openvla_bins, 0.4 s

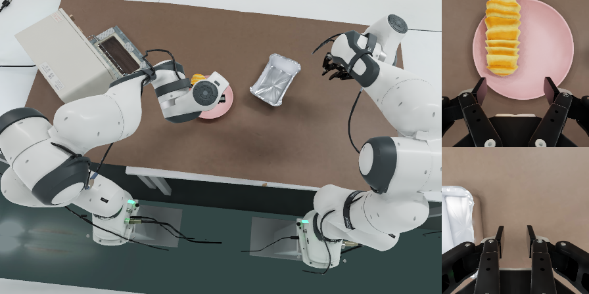R 414 -279 1188, -24 19 95, 84 54 10, 31. L -59 -175 1183, -4 -8 100, 100 -7 4, 79. Camera 1166, 1 -32 -95

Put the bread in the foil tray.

128 128 128 129 128 128 87 113 94 140 129 129 129 228
